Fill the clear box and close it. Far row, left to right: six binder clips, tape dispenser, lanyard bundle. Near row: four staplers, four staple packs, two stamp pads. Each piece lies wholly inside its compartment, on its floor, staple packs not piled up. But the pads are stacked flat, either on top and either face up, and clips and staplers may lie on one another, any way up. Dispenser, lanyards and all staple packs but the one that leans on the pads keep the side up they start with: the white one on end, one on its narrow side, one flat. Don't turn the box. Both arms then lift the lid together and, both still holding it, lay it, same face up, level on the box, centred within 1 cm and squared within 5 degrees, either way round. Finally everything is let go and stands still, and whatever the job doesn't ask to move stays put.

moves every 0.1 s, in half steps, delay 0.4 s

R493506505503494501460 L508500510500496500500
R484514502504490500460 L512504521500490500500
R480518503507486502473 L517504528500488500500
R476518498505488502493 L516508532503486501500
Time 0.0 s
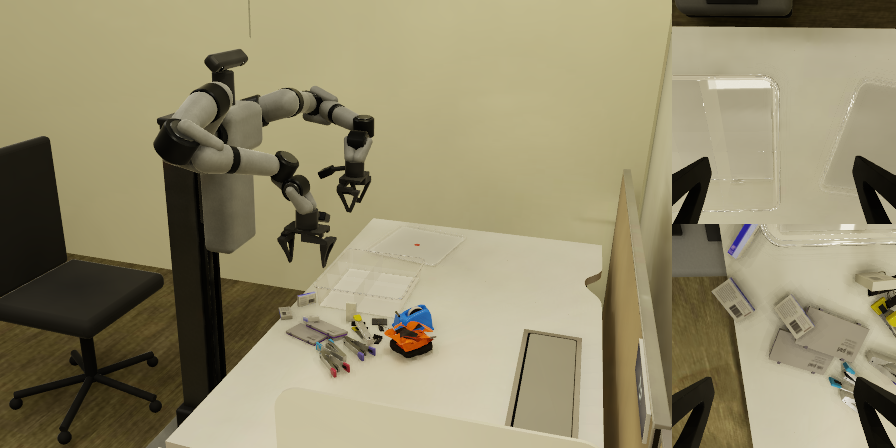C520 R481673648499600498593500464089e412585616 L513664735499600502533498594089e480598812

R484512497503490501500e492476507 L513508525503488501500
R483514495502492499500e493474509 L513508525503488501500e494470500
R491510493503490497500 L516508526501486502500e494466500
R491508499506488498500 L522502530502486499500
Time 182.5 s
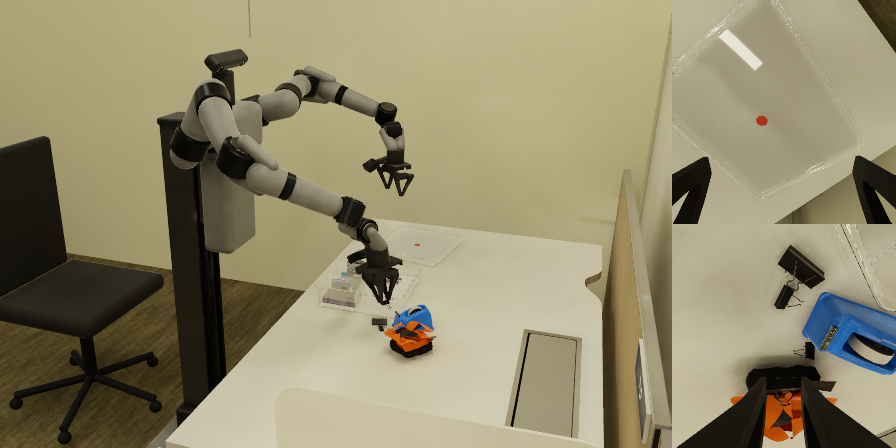C520 R529690630515599496583490555021e444597625 L547667781501600500459500591089e475583813

R508490523500504500500
R514480544499508498500
R523472562500506496500
R527472567502506495500
R527480569502508495500
R526488571502508495500
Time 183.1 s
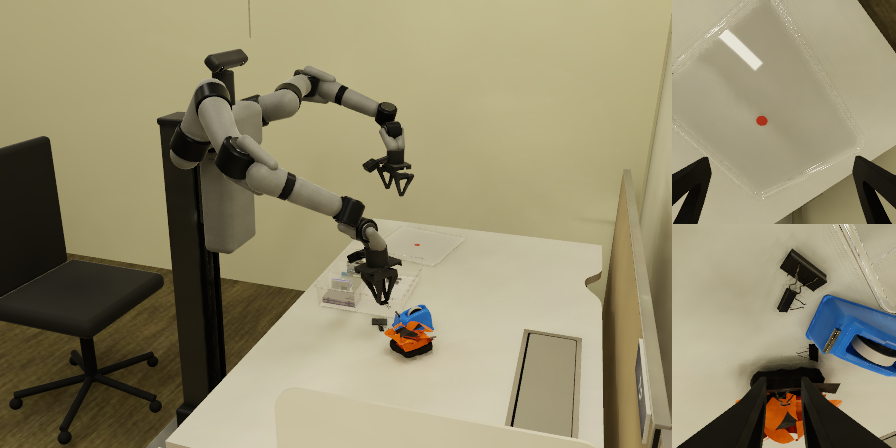C520 R529690631514599495585491552021e444596625 L547667781501600500459500591089e475583813

R525494574501506497500
R525496574501506497500
R526498576502506495500
R525500578502506495500
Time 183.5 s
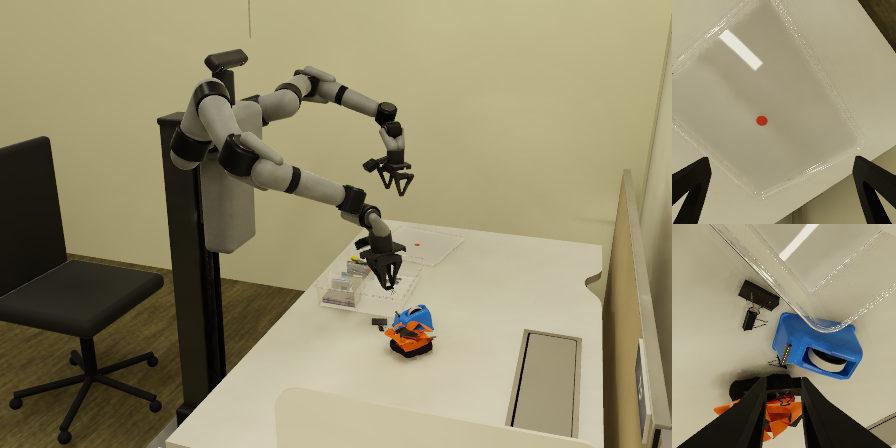C520 R533685643517598494588488547021e446596626 L547667781501600500459500591089e475583813

R524502576503508497500
R523502579503508497500
R525500578503506497500
R523500579503506497500
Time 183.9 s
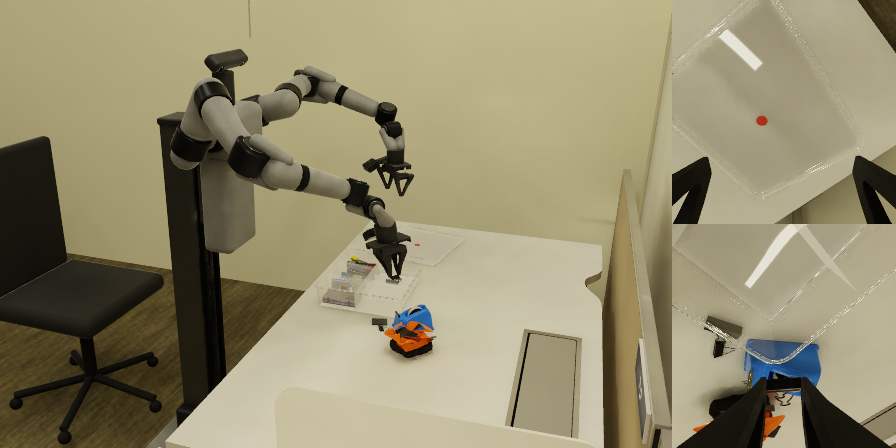C520 R538684656520598493590485541021e451598630 L547667781501600500459500591089e475583813

R525502578502506495500
R525502574502508495500
R526502569500508496500
R526500569500508496500
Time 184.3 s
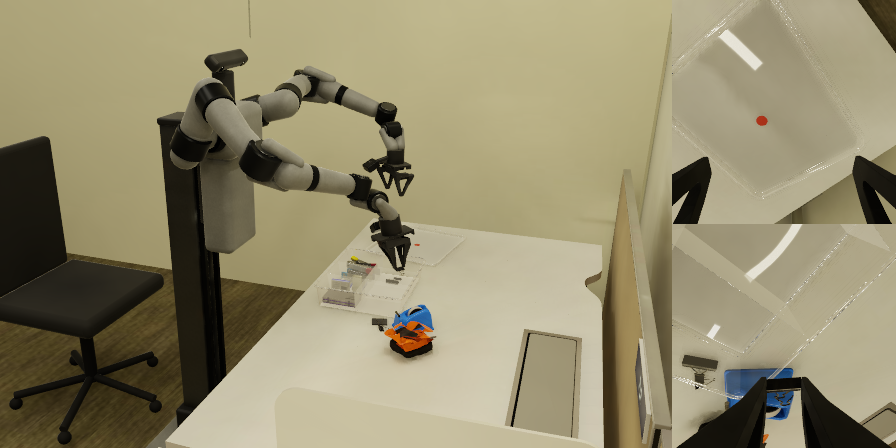C520 R543684672521598494592482534021e458602636 L547667781501600500459500591089e475583813

R527500573500506496500
R527500573502506495500
R526500571502508495500
R526500569502508495500
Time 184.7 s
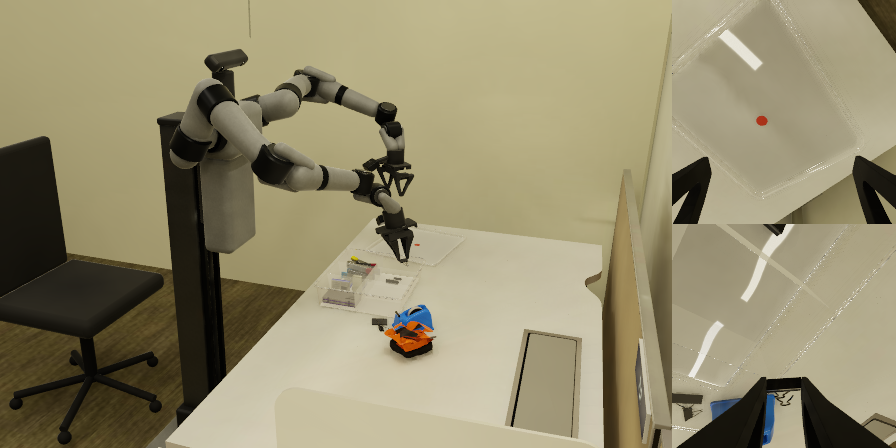C520 R547684686523597494594479527021e464606644 L547667781501600500459500591089e475583813

R522508560500506496500
R521514550500504496500
R516528532500506496500
R512540521502506495500
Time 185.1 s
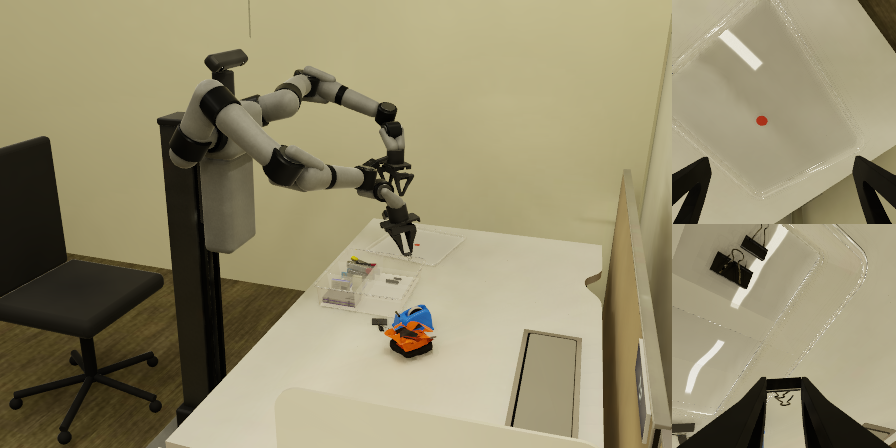C520 R551685697524597494595478523021e468609652 L547667781501600500459500591089e475583813

R509554512502504495500
R507558506
R505540502
R507530506
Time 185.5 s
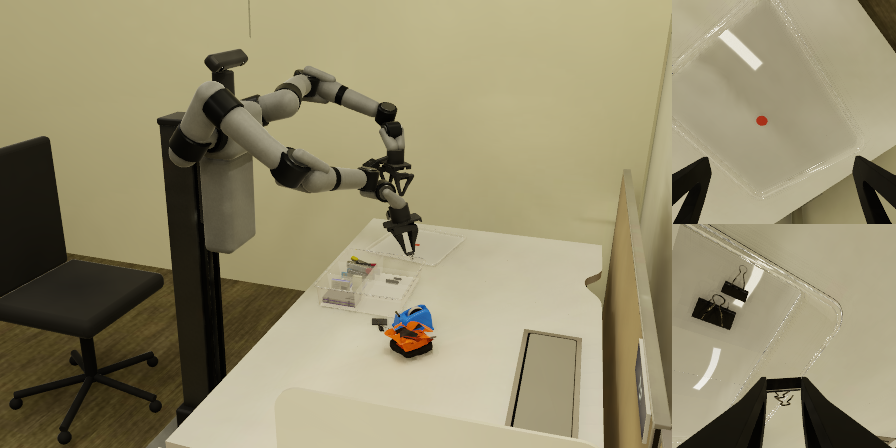C520 R553690705525596493595476519021e471613660 L547667781501600500459500591089e475583813

R511528507
R508530505
R506524504
R508514505
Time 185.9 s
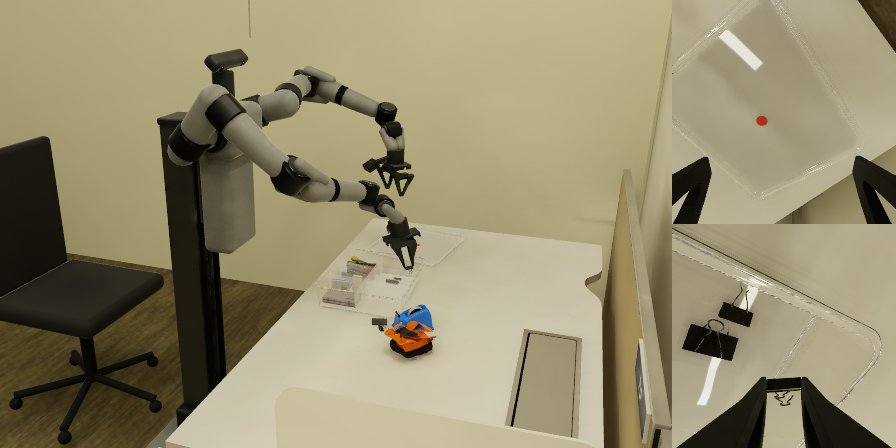C520 R553700705526596493596476516021e471619665 L547667781501600500459500591089e475583813

R509510507
R508508505
R508508504
R510508503
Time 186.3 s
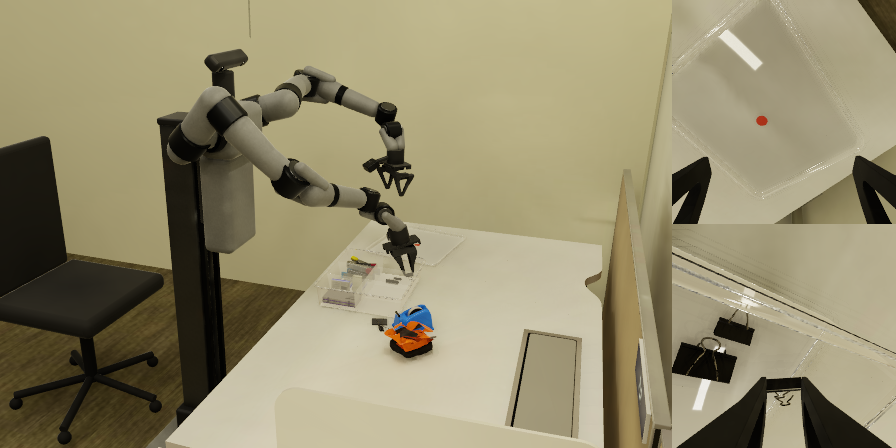C520 R553706705526596493596476516021e471622667 L547667781501600500459500591089e475583813

R508508504
R508506504
R508506504
R510502503
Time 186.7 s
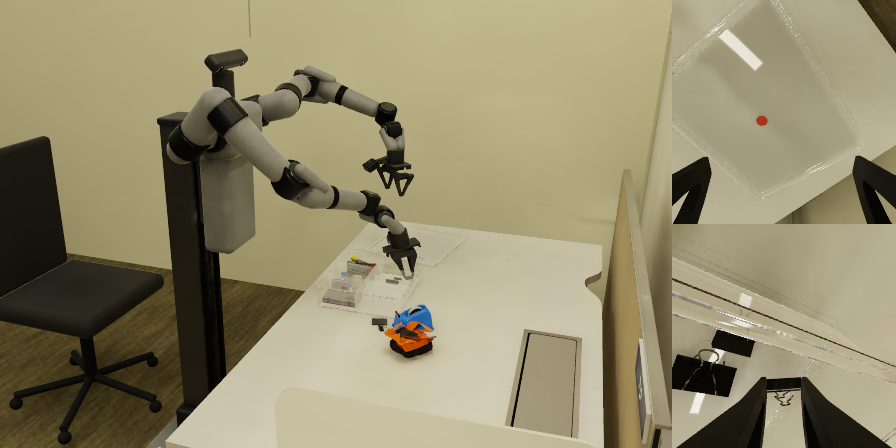C520 R553709705526596493596476516021e471623668 L547667781501600500459500591089e475583813

R508498504
R508496504
R508494504
R510496503
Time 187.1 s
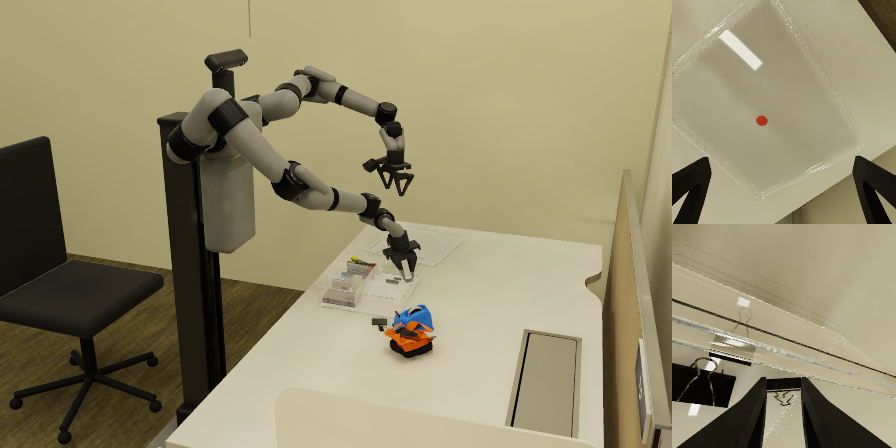C520 R553710706526596493596476516021e471623669 L547667781501600500459500591089e475583813

R509496501
R506496504
hold
hold
hold
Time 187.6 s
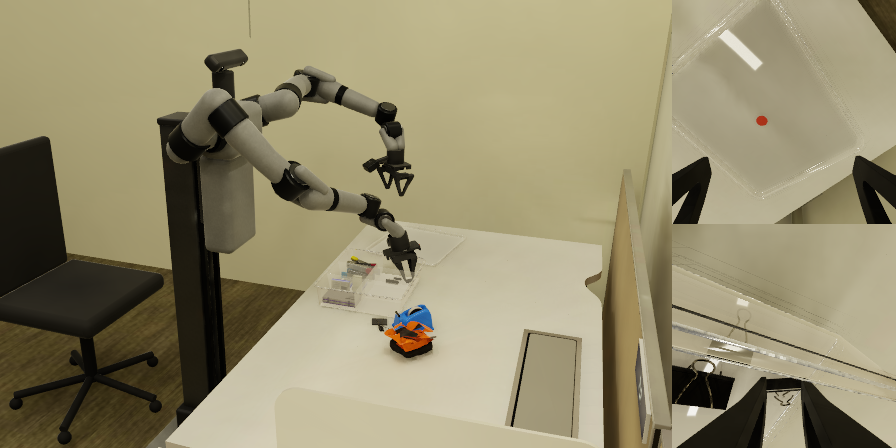C520 R554710706527596493595475516021e471624669 L547667781501600500459500591089e475583813

hold
R501500502500500500514
R500500500500500500506
hold
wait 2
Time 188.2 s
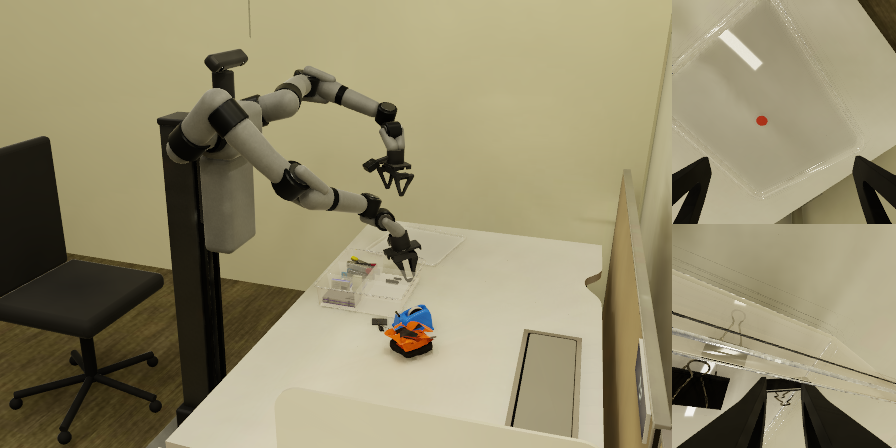C520 R554710706527596493595474517024e471624670 L547667781501600500459500591089e475583813

hold
hold
R500482500
R500464500
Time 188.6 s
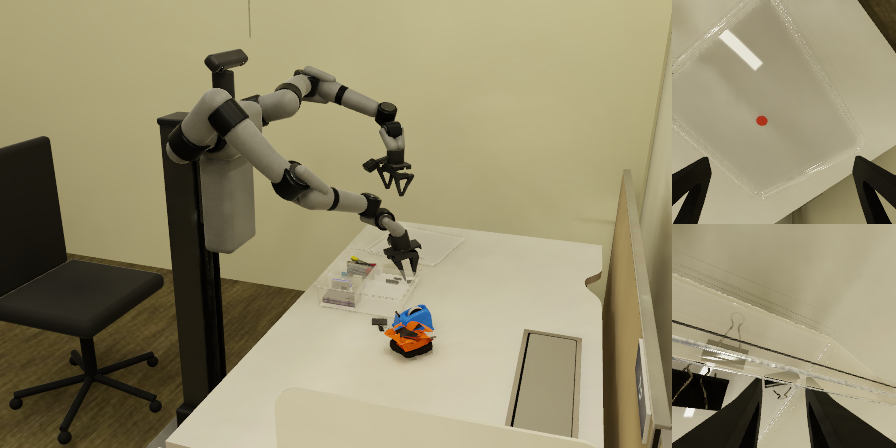C520 R554710706527596493595474517027e471623669 L547667781501600500459500591089e475583813

R500440500
R496434495
R495432491
R496432489
R492444484495490504500
R489454476494480507500
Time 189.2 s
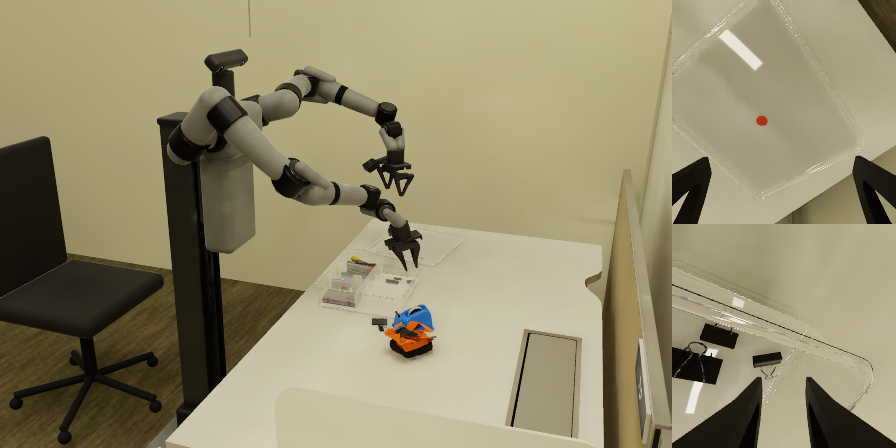C520 R555701708529596494595473517027e471620666 L547667781501600500459500591089e475583813

R482472462492476507500
R479482450492478507500
R473496438493472509500
R469502428491468510500
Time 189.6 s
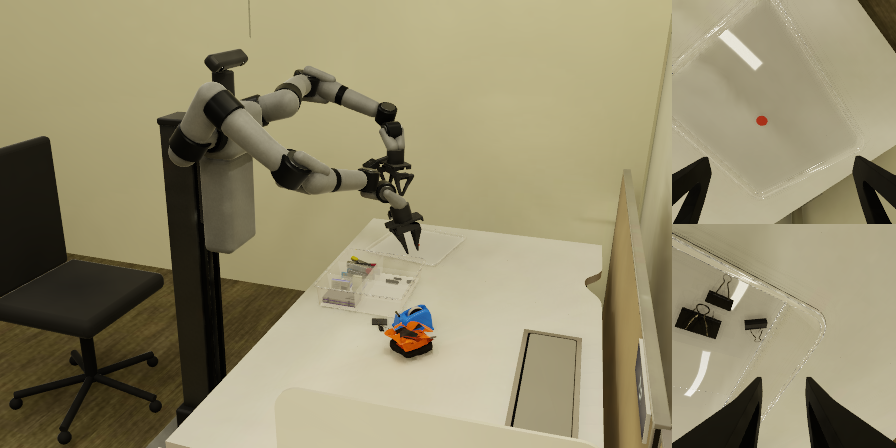C520 R555687706528596495593474525027e471612659 L547667781501600500459500591089e475583813

R466506419490468508500
R468504420492468507500
R470502424492466507500
R472500423492466507500
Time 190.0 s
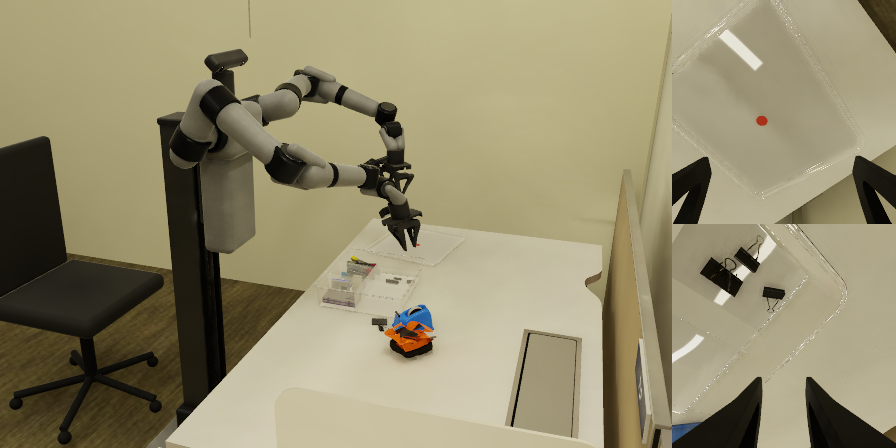C520 R552684698526596496588478542027e468607651 L547667781501600500459500591089e475583813

R472500425491464505500
R474500422493466505500
R472502419491468505500
R473502416491466505500
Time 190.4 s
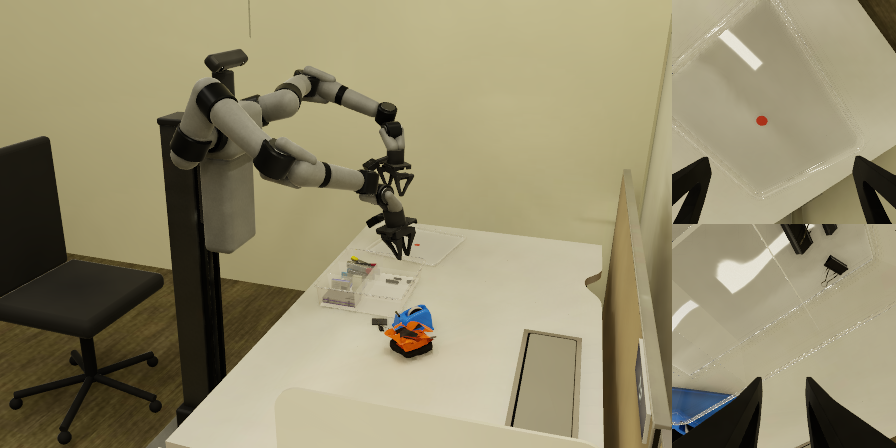C520 R546684685522597498576484563027e463601642 L547667781501600500459500591089e475583813

R473500420493464505500
R474500422493466505500
R474500422493468505500
R476498424495466504500
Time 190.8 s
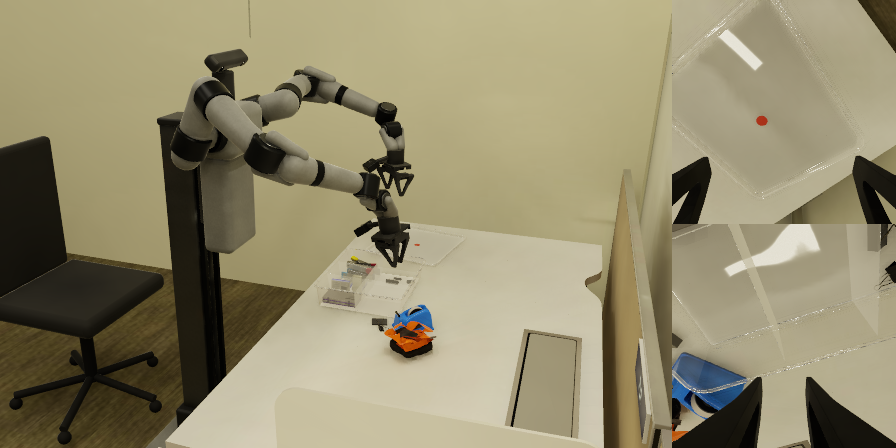C520 R540684672520598499557489582027e458597636 L547667781501600500459500591089e475583813

R477496425495466504500
R476498424495466504500
R477500432494468502500
R476504436496470501500
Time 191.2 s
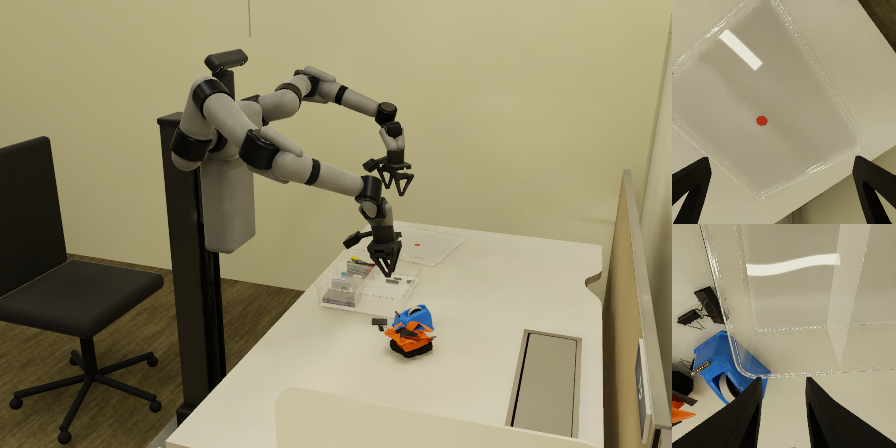C520 R534685656516599501530494595027e456594634 L547667781501600500459500591089e475583813

R479518448497474503500
R482528458498478505500
R489522481499488503500
R495524498501490502500
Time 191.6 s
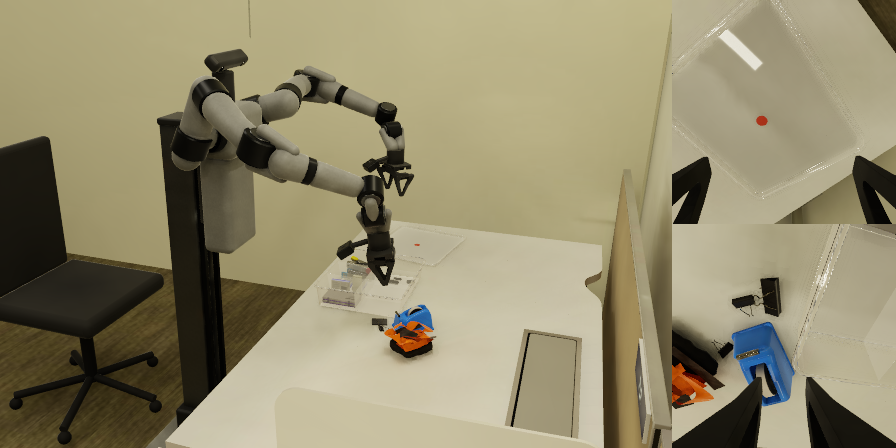C520 R530685643515599502505497600027e455593633 L547667781501600500459500591089e475583813

R501526502500488500500
R499530503501488502500
R497526499499492503500
R499516498
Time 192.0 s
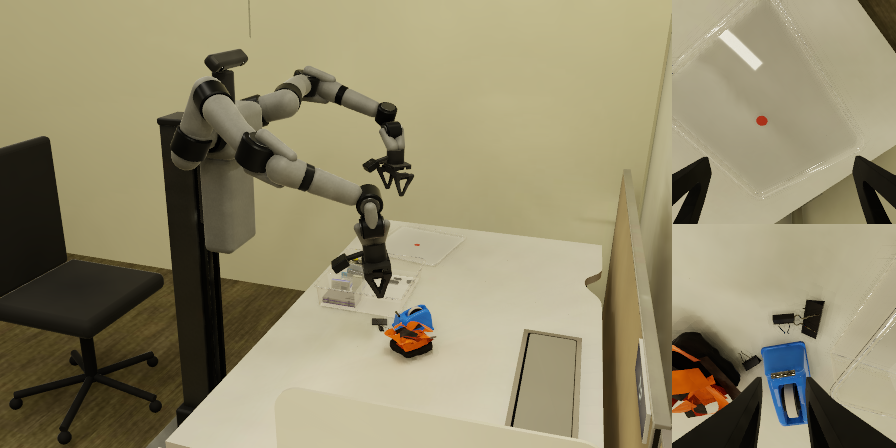C520 R527689636513599502495499600027e455596632 L547667781501600500459500591089e475583813

R503512503
R503514501
R500516500
R500514500
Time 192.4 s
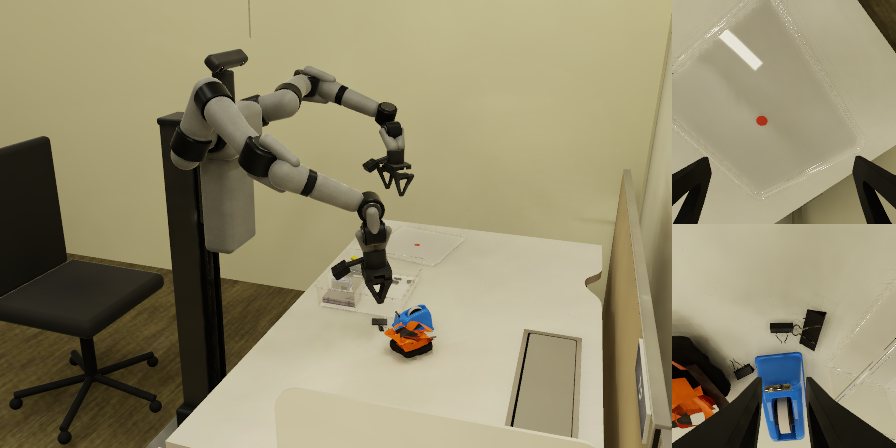C520 R527693636512599503489499599027e456598634 L547667781501600500459500591089e475583813

R501514502
R503514501
R500510500
R500506500
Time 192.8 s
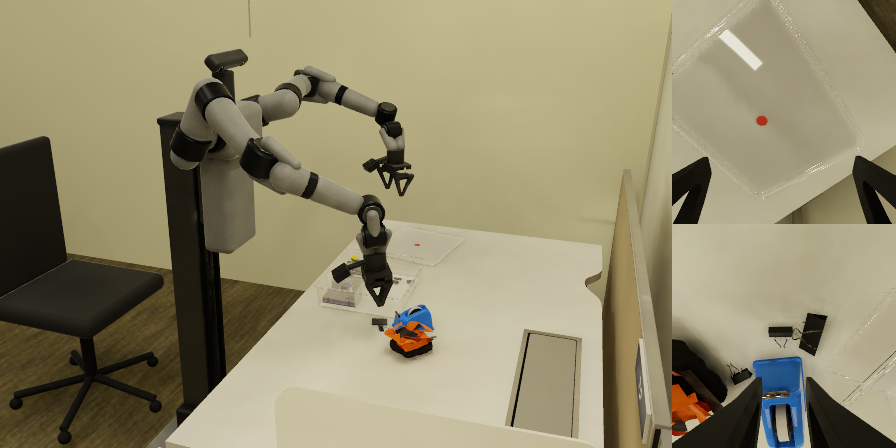C520 R527695636511599502489499599027e456599634 L547667781501600500459500591089e475583813

hold
hold
hold
R501518497499498498500
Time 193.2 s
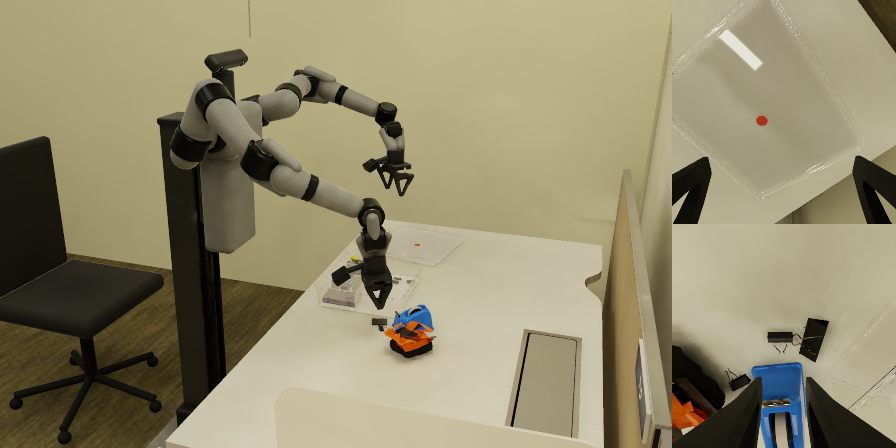C520 R527697636511599502489499599027e457601635 L547667781501600500459500591089e475583813

R500534496
R497550497
R498554501502498499500
R500548504
R502540506
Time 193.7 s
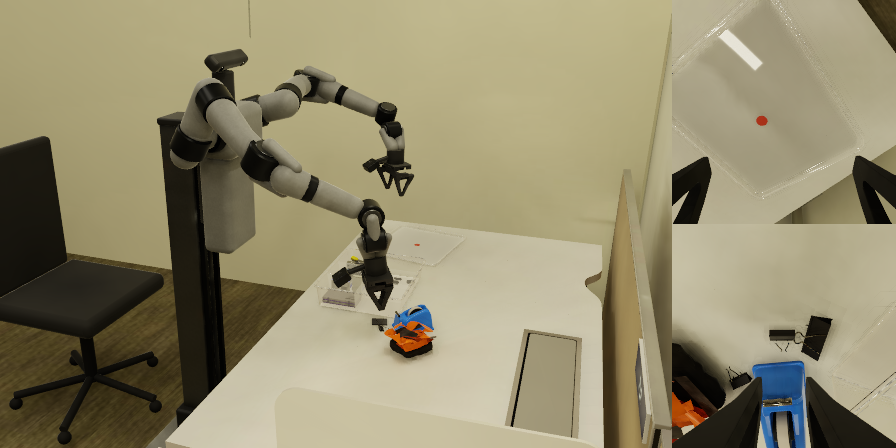C520 R527699635513599502488500599027e457602635 L547667781501600500459500591089e475583813

R502528506
R502520506
R503512503
R504508500
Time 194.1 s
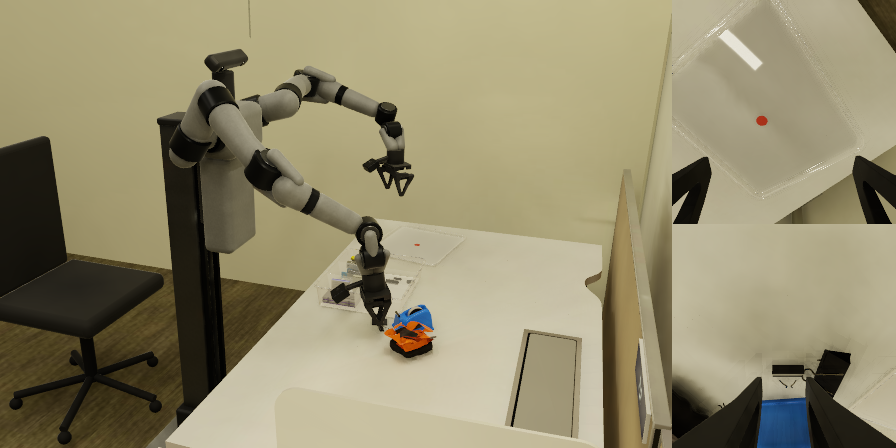C520 R526708635512599502487499599027e459607637 L547667781501600500459500591089e475583813

R503504503500500500488
R501500504500500500488
R503498501500500500494
R502500499500500500494
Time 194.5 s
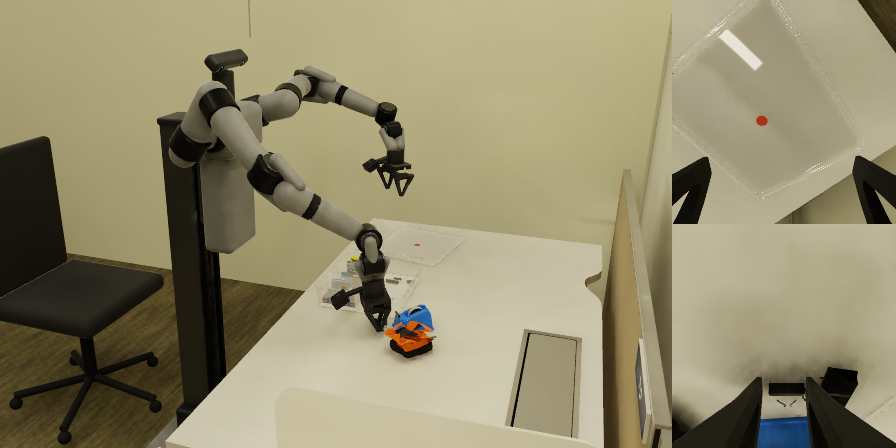C520 R526712635512599502487499599027e460610639 L547667781501600500459500591089e475583813

R503500501500500500494
R501490502500500500504
R500478500
R502460499
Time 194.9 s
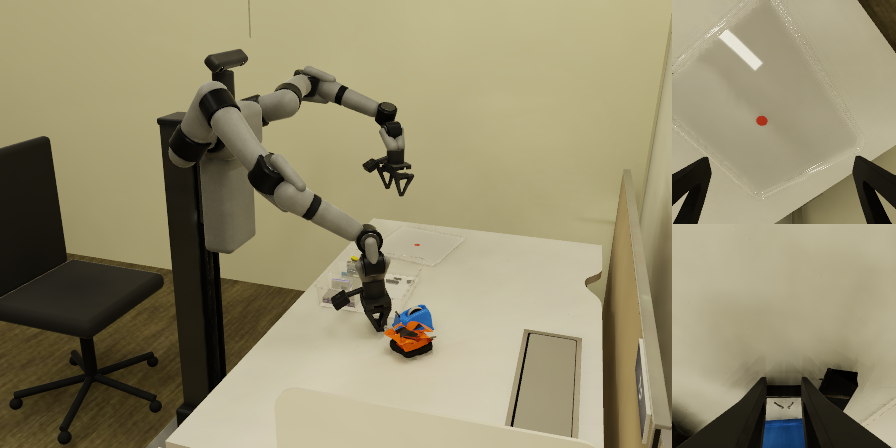C520 R527712635512599503487499599021e460610640 L547667781501600500459500591089e475583813

R499448492
R496436489
R497426491
R498430490
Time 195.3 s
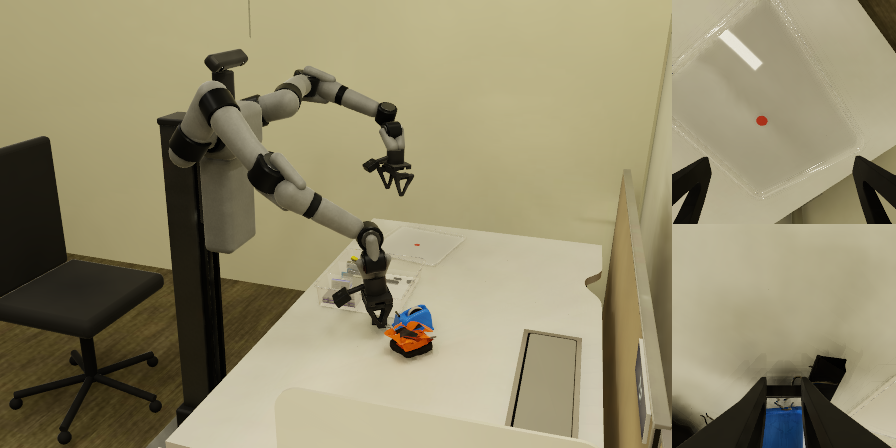C520 R528710637513599504486498599021e460609639 L547667781501600500459500591089e475583813

R498438490
R495466493
R495490493
R494502496
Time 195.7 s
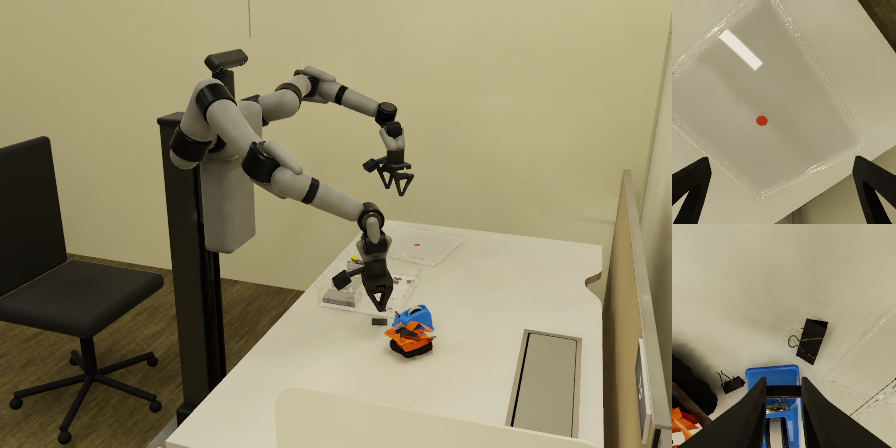C520 R528697637513599504486498599021e457601635 L547667781501600500459500591089e475583813

R493504498
R493504498
R493504498
R495502498
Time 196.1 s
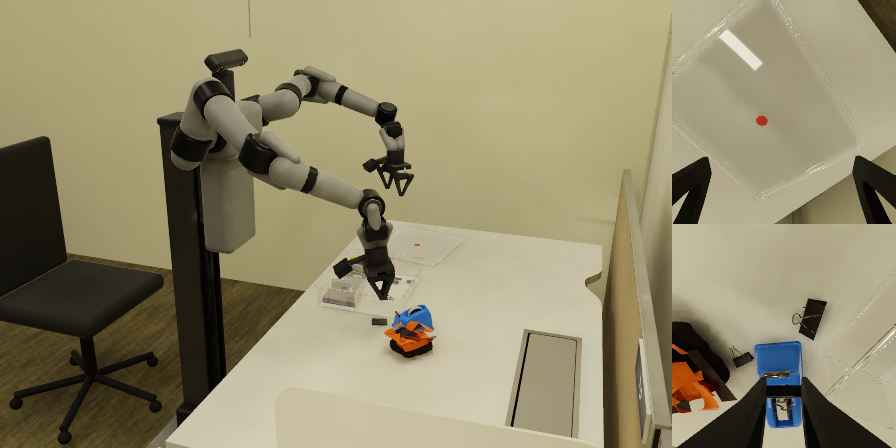C520 R528691636514599503486499599021e456596634 L547667781501600500459500591089e475583813

hold
hold
hold
R506490521502508499500
R514480544504518499500
